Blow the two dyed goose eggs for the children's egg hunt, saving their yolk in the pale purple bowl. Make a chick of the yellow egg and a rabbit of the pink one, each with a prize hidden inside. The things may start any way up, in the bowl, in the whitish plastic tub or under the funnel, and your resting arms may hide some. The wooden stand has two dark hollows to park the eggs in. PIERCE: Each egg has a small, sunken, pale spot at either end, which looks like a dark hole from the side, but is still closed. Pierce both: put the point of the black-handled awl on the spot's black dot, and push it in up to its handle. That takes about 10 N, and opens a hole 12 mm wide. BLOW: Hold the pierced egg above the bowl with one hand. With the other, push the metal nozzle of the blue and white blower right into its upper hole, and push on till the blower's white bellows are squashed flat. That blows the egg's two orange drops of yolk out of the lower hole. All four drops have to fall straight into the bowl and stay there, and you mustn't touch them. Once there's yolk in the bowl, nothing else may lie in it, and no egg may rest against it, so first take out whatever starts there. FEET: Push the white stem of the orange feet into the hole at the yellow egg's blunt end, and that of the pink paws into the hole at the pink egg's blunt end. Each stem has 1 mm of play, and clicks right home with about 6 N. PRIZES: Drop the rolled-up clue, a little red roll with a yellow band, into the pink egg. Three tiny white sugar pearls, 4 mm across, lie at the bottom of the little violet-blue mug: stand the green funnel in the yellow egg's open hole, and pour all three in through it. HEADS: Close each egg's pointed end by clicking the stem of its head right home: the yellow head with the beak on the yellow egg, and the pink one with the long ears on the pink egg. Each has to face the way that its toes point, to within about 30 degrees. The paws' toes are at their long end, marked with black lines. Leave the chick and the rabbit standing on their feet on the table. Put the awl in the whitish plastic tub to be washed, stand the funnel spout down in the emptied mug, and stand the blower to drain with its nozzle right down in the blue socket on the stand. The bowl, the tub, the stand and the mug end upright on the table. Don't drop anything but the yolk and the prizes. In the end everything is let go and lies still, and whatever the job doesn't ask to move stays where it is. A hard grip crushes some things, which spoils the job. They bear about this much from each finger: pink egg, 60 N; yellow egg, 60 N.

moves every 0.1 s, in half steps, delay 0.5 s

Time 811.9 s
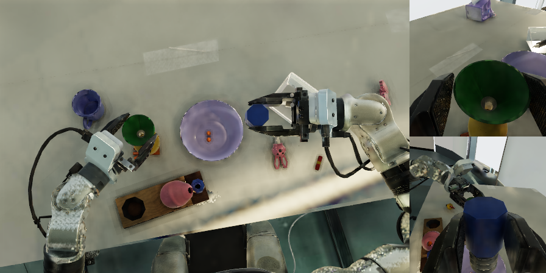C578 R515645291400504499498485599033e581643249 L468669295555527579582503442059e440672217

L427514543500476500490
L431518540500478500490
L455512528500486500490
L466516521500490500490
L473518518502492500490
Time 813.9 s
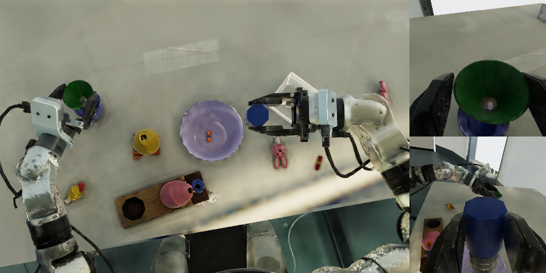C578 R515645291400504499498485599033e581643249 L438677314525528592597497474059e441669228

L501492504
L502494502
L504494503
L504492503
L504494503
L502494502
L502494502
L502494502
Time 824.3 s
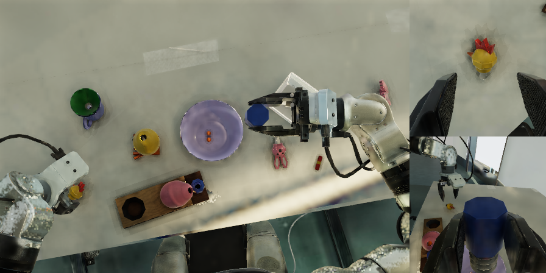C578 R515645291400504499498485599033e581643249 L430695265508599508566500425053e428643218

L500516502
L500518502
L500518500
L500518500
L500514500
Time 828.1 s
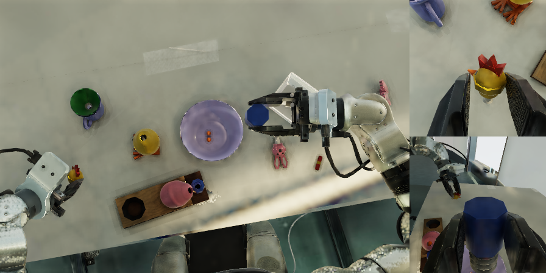C578 R515645291400504499498485599033e581643249 L437683274538576552580502439029e428651207

L544460527530472488490
L547460525532472487490
L547462525532474487490
L545468523530474488490
L545468523530474488490
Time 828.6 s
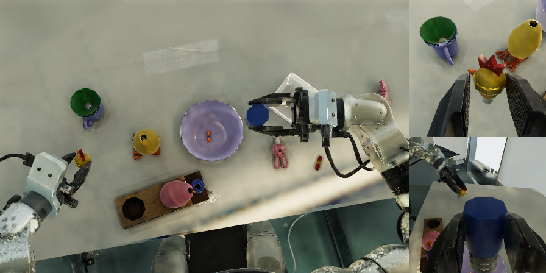C578 R515645291400504499498485599033e581643249 L443676281534556576590503457029e432661205

L550478518522472491490e545544521
L550486516517470496490e544538527
L555494512510468500490
L555500510506466499490
L553502510504462503490
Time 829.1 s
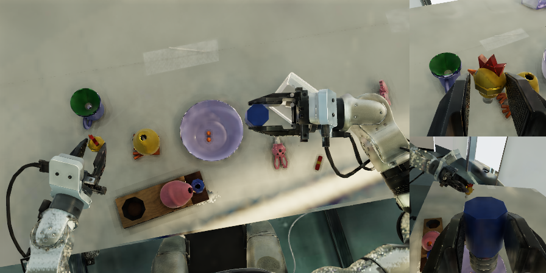C578 R515645291400504499498485599033e581643249 L451669287517533593598501481029e441674208

L549504508503462505490
L538500504503476505490e535510522
L534500503505482505490
L535502507506484501490
L541504508506484499490
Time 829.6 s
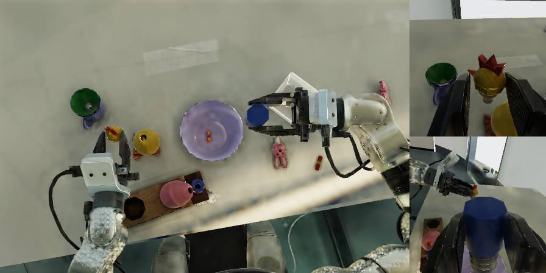C578 R515645291400504499498485599033e581643249 L459667290489525596599499512029e453682215

L530502505506490501490
L526504504506496501490
L524508504506498499490
L524508504
L524508502506500499490
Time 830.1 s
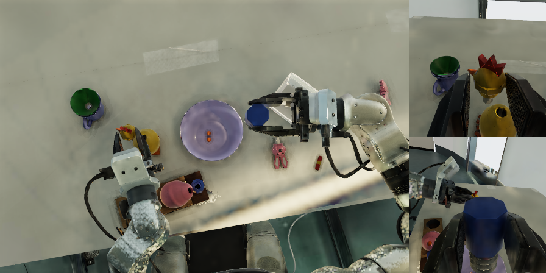C578 R515645291400504499498485599033e581643249 L464670291468523592594501533029e462685218

L522502501
L518498501
L518492503505504497490
L518492501503504496490
L518492501502506498490
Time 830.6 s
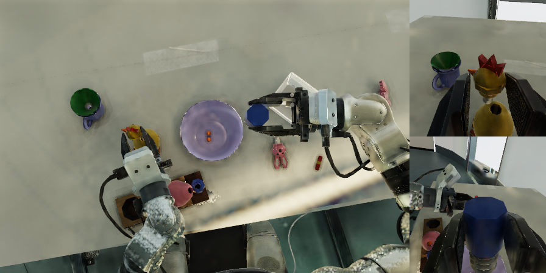C578 R515645291400504499498485599033e581643249 L465673292462521590592502538029e464686218

L518492501502506498490
L518490503504506499490
L518490503505506497490
L518490503505506497490
L518490501505506497490
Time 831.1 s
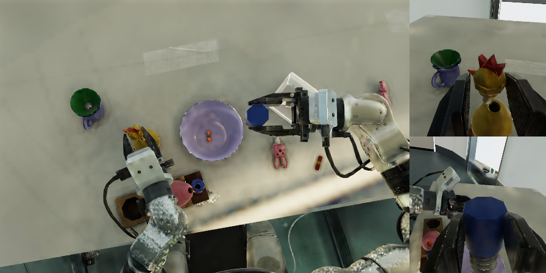C578 R515645291400504499498485599033e581643249 L465674292460521589592502540029e465686217

L518490501504506499490
L518490501504506499490
L518490501504506499490
L518490503505506497490
L518490503505506497490
L514492502504506499490
L514492500502504498490
L514492500
L512494500e495498505
L512494502502504498490e493498503
L516494502503506496490
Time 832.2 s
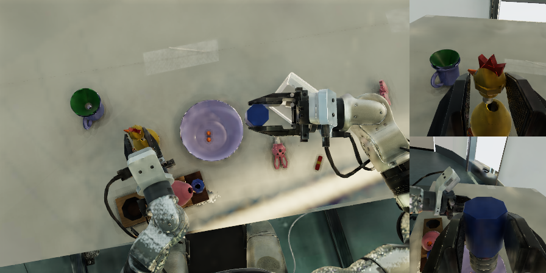C578 R515645291400504499498485599033e581643249 L466673292461521590592502540029e465686217

L516496502503506496490
L514496502503506496490
L514496502503506496490
L514498500500506498490
L514498500500506498490
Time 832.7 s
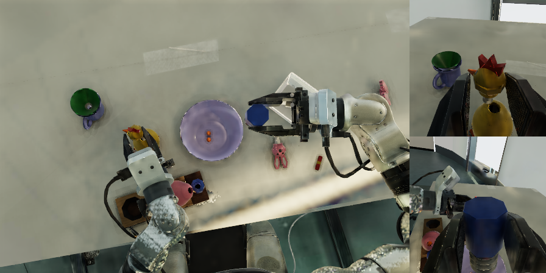C578 R515645291400504499498485599033e581643249 L466673292460520589592503540029e464686218

L514504502500504498490
L514510502502502498490
L516512504502500500490
L512504502
L512498502
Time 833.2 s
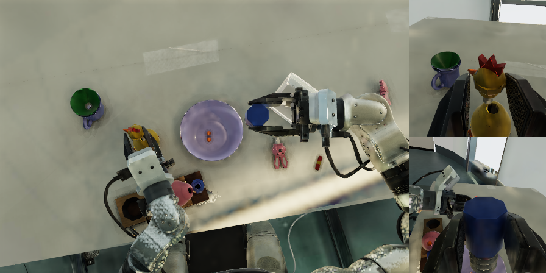C578 R515645291400504499498485599033e581643249 L466673292460520590592502540029e464686217

L512496502
L510496502
L510496502
L510496502
L510496502
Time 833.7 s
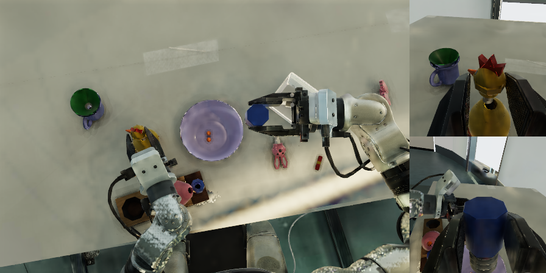C578 R515645291400504499498485599033e581643249 L467675292459520589591503541029e464686217

L510496502
L510496502
L508498501
L504498499
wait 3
L500500498
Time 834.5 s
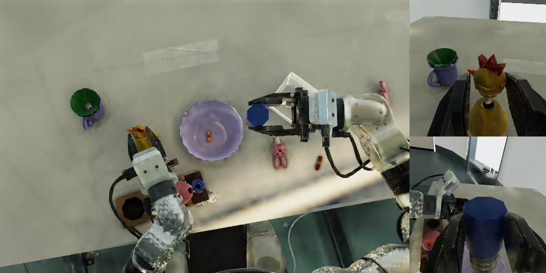C578 R515645291400504499498485599033e581643249 L467675292460520590592502540029e464686217

L500502498
L500506498
L500508498
L500512498
L500512500
L500508500
L502506500
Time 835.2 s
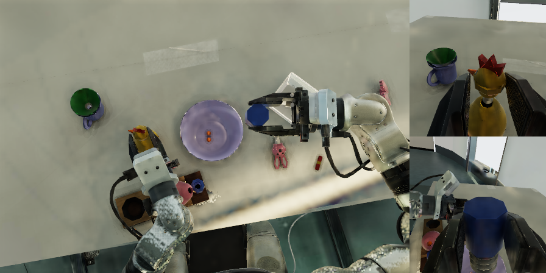C578 R515645291400504499498485599033e581643249 L468675292461519590592501540029e464686216

hold
hold
hold
hold
hold
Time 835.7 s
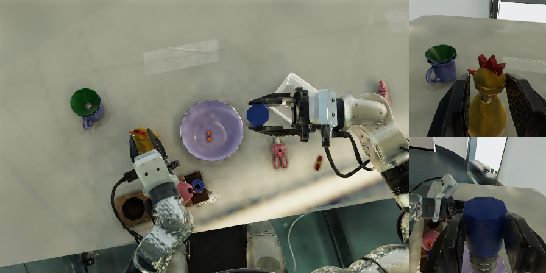C578 R515645291400504499498485599033e581643249 L468676292460519590592501540029e464686215

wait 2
L500508500
L500516500498500500490
L500524500496500499490
L502526498494502499490
L502524498494502501490
L503526496491502503490
L503524496492500501490
L503528496490500502490
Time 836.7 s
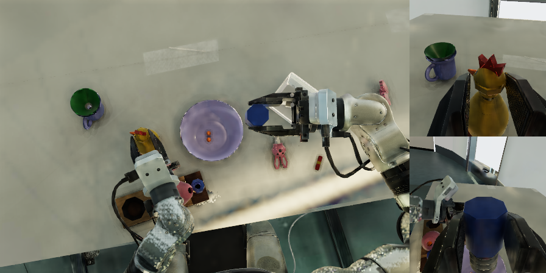C578 R515645291400504499498485599033e581643249 L468678292460519590592501540029e464686214

L501534496486502502490
L501538494484502502490
L503542492483502504490
L503542492484502502490
L503536494486502502490
